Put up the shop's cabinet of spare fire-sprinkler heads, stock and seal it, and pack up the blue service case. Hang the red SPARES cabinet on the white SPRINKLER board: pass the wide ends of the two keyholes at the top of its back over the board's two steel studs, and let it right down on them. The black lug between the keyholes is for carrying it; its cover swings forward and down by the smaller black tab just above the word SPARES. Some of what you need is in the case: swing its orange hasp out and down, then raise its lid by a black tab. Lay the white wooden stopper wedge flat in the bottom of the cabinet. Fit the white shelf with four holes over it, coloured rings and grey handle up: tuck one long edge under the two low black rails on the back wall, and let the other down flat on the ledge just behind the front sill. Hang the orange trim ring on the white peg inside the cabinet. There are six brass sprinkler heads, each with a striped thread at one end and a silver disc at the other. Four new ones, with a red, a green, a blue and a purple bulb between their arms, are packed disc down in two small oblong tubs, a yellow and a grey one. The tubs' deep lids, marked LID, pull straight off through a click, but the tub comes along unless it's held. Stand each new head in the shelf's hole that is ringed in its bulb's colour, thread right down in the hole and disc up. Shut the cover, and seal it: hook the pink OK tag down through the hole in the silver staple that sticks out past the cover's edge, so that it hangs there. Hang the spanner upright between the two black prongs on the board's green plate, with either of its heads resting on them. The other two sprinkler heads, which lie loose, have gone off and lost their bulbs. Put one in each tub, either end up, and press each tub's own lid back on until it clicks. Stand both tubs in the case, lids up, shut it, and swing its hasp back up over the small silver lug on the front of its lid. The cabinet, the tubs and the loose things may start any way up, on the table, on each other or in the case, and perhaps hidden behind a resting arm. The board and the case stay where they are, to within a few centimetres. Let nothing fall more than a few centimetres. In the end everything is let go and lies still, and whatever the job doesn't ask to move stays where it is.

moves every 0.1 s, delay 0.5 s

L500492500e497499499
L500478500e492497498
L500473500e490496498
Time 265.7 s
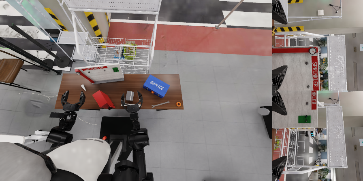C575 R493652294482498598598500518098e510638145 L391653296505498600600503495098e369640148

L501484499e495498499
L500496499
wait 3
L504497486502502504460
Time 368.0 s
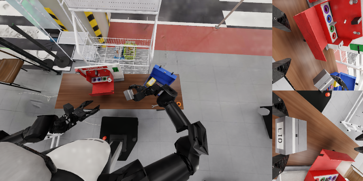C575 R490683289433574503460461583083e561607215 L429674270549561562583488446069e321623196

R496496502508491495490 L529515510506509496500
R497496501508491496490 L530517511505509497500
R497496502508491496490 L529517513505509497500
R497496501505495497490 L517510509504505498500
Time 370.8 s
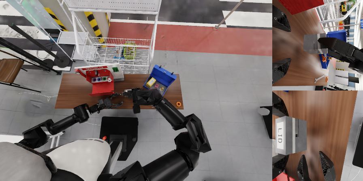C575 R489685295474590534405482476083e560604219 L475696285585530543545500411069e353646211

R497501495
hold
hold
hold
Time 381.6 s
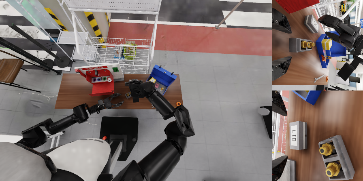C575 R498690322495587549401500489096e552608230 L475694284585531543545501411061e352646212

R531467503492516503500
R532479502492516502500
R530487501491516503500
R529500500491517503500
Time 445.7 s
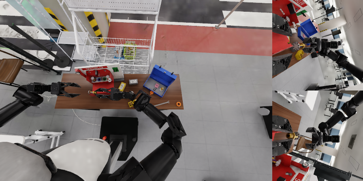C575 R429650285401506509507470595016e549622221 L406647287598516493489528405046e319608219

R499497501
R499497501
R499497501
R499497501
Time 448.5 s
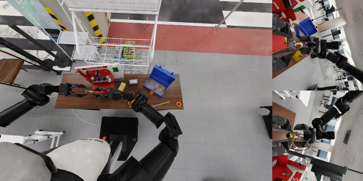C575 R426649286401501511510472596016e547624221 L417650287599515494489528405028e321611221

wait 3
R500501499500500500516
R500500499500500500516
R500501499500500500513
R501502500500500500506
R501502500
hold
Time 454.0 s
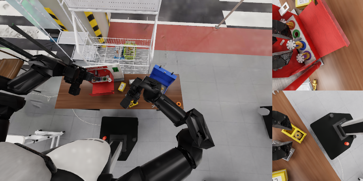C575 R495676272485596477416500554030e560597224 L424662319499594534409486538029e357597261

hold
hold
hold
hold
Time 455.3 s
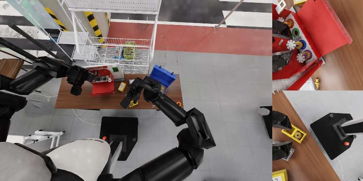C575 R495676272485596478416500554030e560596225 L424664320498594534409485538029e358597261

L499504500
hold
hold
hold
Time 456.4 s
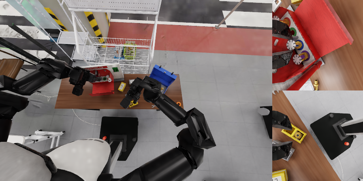C575 R495676272485596478416500554030e560596225 L423668320498594533409485538029e359599261

hold
hold
hold
hold
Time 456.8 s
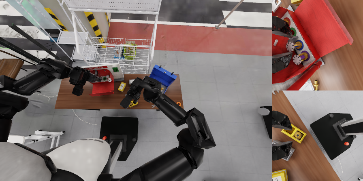C575 R495676272485596478416500554030e560596225 L423668320498594533409485538035e359599261

L501489496
L502478493
L502472493
L502473491
L501484495
L501494500
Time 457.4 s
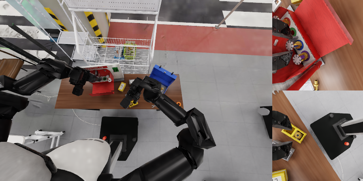C575 R495676272485596478416500554030e560596225 L423667319498595532409485538032e358598261

hold
hold
hold
hold
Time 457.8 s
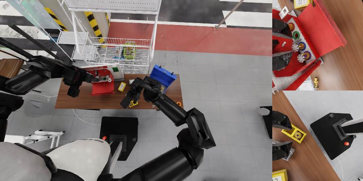C575 R495676272485596478416500554030e560596225 L424657316498594533409485539032e357595261

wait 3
R498511497501503499500
R497520494501505499500
R497522490499504500500
R499513494
R500510496500501499500
R499511497
R498511495499501500500
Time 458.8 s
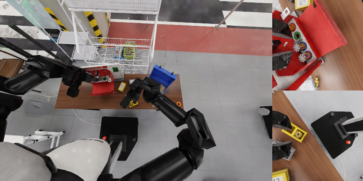C575 R494680272485597480418499558030e560597224 L424657316498594533409485539032e356594261

R498510496
R499508498
R498508498
R498508498
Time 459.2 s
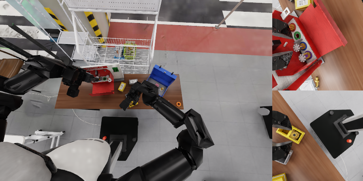C575 R494684270485597480420500560030e560598223 L424657316498594533409485539032e356594261

R498508497
R499506498
R499503499500500500470
R500501500500500500470
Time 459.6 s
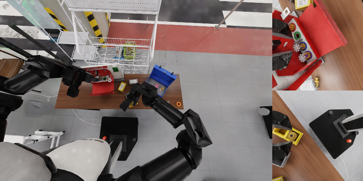C575 R493688269485597480420500561030e560599223 L424657316498594533409485539032e356594261

R500501499500500500479
R499501499500500500486
R499501499500500500486
R500501499500500500486
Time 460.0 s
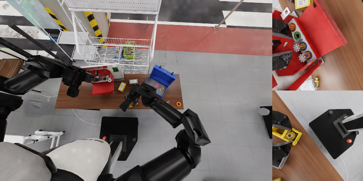C575 R493690269485597480421500561021e560600223 L424657316498594533409485539032e356594261

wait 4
R500488500 L499494493498499492515
R500475500 L497489486496498485515
R500467503 L495487484495497483512
R500466504 L498488482495498482505
R497465506500502502490 L498488483495498482500
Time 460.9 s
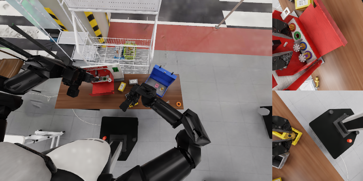C575 R493690269485597480421500561015e560600223 L424657316498594533409485539032e354595260

R493463508499503504490 L497488483495498483500
R496476507500502503490 L498493490497499490500
R492478510498504506490 L498494492497500492500
R485473511495506510490 L500492488496500488500
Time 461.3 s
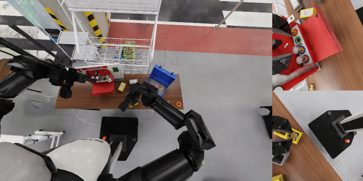C575 R493679268484597479421500561015e561597222 L423652310520594527407510535046e344595254

R486473515496506509490 L496493490497498489500
R486474514496506509490 L498493489497498489500
R483471515495507510490 L499492488496499487500
R486475514496506509490 L497494491497499489500
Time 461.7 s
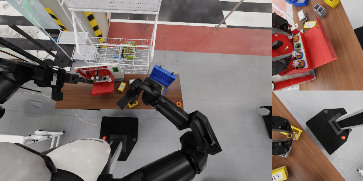C575 R489669269476594476424497565015e562594223 L423648305537590522410529533047e334597247

R486475514496506509490 L497495492497499489500
R483472515495507511490 L498494492496499487500
R485476513496506509490 L497497494496499490500
R484477514496507510490 L497498495496498489500
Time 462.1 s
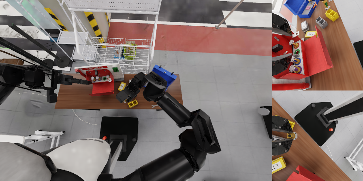C575 R483658274460587472431492572015e561594225 L422644301553583519416546529047e328597240

R480474516494508513490 L497496495496498485500
R487482512496506509490 L495499497497498490500
R486484512496506509490 L496500498496498490500
R479479515493508513490 L498497497495498484500
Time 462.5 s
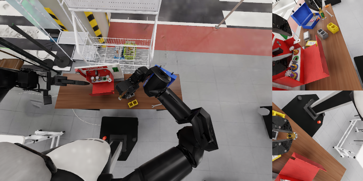C575 R476648279446579470439489579015e559594227 L421641298565574516425561525047e323598234

R476481518492510515490 L494500500494498483500
R477484517492510515490 L495501501494498484500
R478489516492509514490 L496502504494497483500
R477492517493509514490 L495503504494497483500
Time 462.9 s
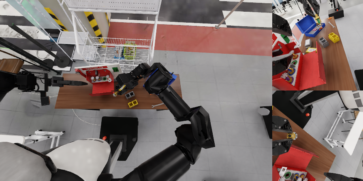C575 R469640284432567470450486585015e557595229 L421638297578561515438575521047e320599229

R477497517492509515490 L495505506494498483500
R477499516492509515490 L497505508494498483500
R477503516492510515490 L497506509494497483500
R477503516492510515490 L497506509494497483500
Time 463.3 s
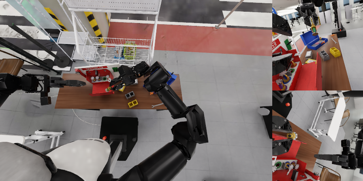C575 R459633291415547475466488593015e555600231 L420637297591539513459590513047e320602226

R479505515493508514490 L497506508494498485500
R483503512494507512490 L497505507495498487500
R486502511495506510490 L497505505496499489500
R493500506498503505490 L499505502498500494500
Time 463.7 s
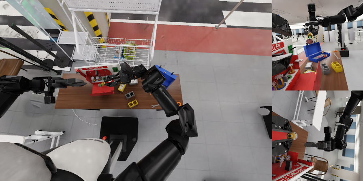C575 R449633298404524484482493598015e550607232 L418637301598516514484599505047e322608226

R494499505498502504490 L500503503498499496500
R493498507498503505490 L499501502498499495500
R492499506498503505490 L499503501498499494500
R494499505498503505490 L500504501498500495500
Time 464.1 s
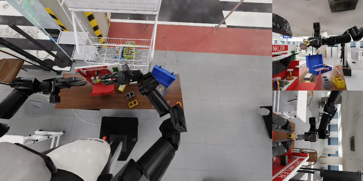C575 R443635303401508493493500600015e546614232 L417638303599498516502600499047e326613228

R495498505499503505490 L500503501498500496500
R494499504498502504490 L500501502498499496500
R494498505498502504490 L500501502499499495500
R496497504499501503490 L500502500499500497500
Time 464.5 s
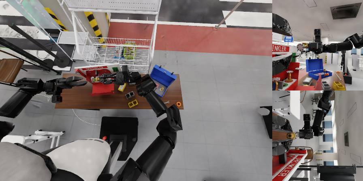C575 R439636305400500497497504600015e543618232 L417639305598490517511599496047e329616230

R499497502 L500503499
R500496502
R500496501
R500496500
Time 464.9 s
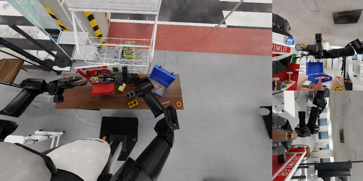C575 R437636307400495500500506600015e541621232 L416639306597485518516599495047e331618231

R500497500
R500498500
hold
hold
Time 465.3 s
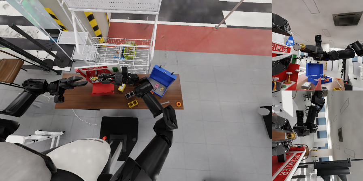C575 R436637307400494501501507600015e540622232 L416639306597483518518598494047e331618231

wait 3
L510499502
L517499503
L518498502500501499500
L514498502
L511499503
L506499502
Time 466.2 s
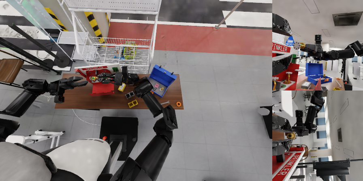C575 R437636307400493501501507600015e540622232 L417640306597484518518598494047e332619231

L506498501
L507498501
L508498500
L508499501
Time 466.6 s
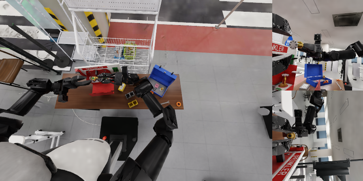C575 R437636307400493501501507600015e540622233 L423639307597483518519598493047e334620233

L507499501
L504499500500500499460
L502499500500500500460
L501500500500500500463
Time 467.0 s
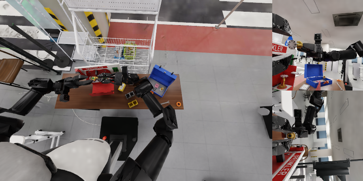C575 R437636307400493501501507600015e540622233 L426639308597483518519598493047e335620233

L500501499500500500475
L500501499500500500475
L501501500500500500475
L501500500
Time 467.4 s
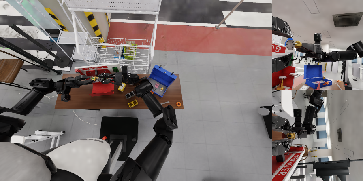C575 R437636308400493501501507600015e540622233 L428638308597482518519598493032e335621234

L500500500
L500500500
hold
R500500500500500500516
R500500500500500500516
R500500500500500500513
R500501501500501500506
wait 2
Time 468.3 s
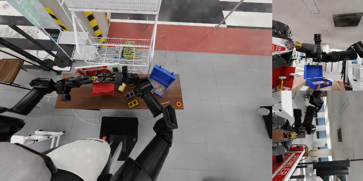C575 R437636308400493501501507600016e540622233 L428638308597482518519598493027e336621234

hold
hold
R514502500
R527502500
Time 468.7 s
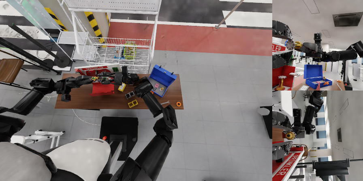C575 R436635308400493501501506600029e540621232 L428638308597482518519598493027e336621234

R535505500498501498533
R536507498497502496533
R536508496497503494524
R522504497498502496510
R521506496496502495500 L501500497499498505490
R527510493494503492500 L502499494497497510490
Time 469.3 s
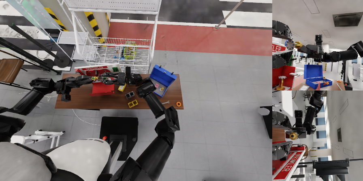C575 R445637307400494502501507600037e544620230 L428638308597482518519598493027e336621234

R535512493493505490500 L501498491497497512490
R519507494496503494500 L502498493499499507490
R519508493496502494500 L501498493499499506490
R527511492493503491500 L501500494498496510490
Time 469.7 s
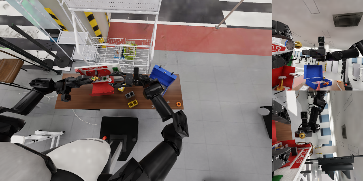C575 R456639306400501505505511599061e551615225 L428638308597485520516598493027e334620232

R535512493493505490500 L501499491498496512490
R519505496497503494500 L503498492499499506490
R519507495496503494500 L502497494499499506490
R527510492494504492500 L501499494497496510490
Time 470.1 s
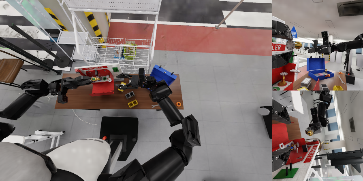C575 R466643303401513509511518598062e558608219 L429638306597499523504599490027e327616226

R535511493493505490500 L501497491498496512490
R519506496496503494500 L502498493499499506490
R519505496496503494500 L502498495499499506490
R527509493494504492500 L501500497498497510490
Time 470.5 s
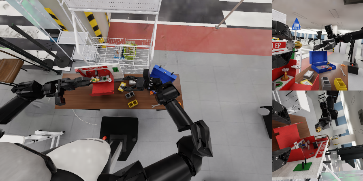C575 R477647301404525513519524595062e563602214 L429638304595513528491599487027e321611222

R535510493493505490500 L502497494498496511490
R520506495496502494500 L502497496499498507490
R520506496497502494500 L502498497499499507490
R528510493494504491500 L500501499498496510490
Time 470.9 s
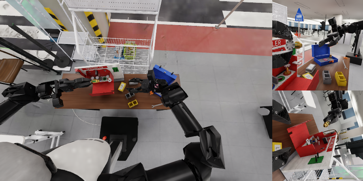C575 R488651299408537516527528592062e566596210 L429638302591526531479596483027e318606219

R535511493493505490500 L502499497498496511490
R519505496497503494500 L502498498499498506490
R520506495496503494500 L502499500499498506490
R528510493494504491500 L501504502498497510490
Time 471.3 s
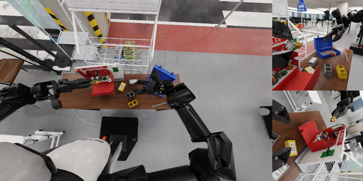C575 R498654297414548517535531588062e568591206 L430638301586539534467592478027e316603218

R535510493493505490500 L504501500498497511490
R520505496496503495500 L503500500499498506490
R520505496496502495500 L504501501500498506490
R528509493494503491500 L501507505498497510490
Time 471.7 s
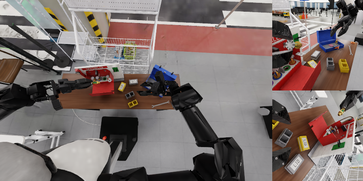C575 R509658294421559518544534584062e569587204 L429639300578551537456586473027e316602219

R534510494494505490500 L504505504498497511490
R520504497497503495500 L502502504499498506490
R520505496496503494500 L504503503499498506490
R529509493494504491500 L501508507498496510490
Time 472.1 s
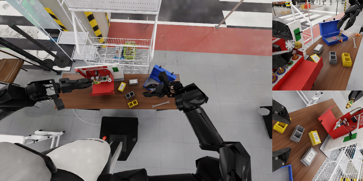C575 R520662291429568516551535579062e570585203 L430640301569562538447579469027e318603222

R533509493493505491500 L504508507498497511490
R520505496496503495500 L502504505499498506490
R518506496496503495500 L502506507498498506490
R527510493494504491500 L500511511497496511490
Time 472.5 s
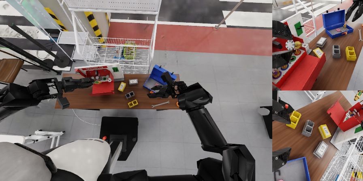C575 R530665290437576515558534574062e570584202 L431642302560570538439571465027e322605227

R532511493494505490500 L503511512498496512490
R517505496496502495500 L502506508499498506490
R518506495496502495500 L501508508499497506490
R527509494494504492500 L499512512498496510490
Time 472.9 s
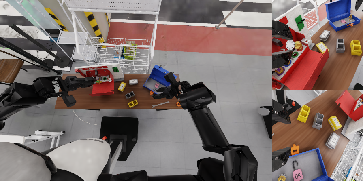C575 R542669287448585511567532567062e570584203 L431646305547579538431560460027e328608235

R532511492493505491500 L503514512497497511490
R517506496496503495500 L500508510499497507490
R518507495496503495500 L501508510499497507490
R527509494494504492500 L500512513498496511490
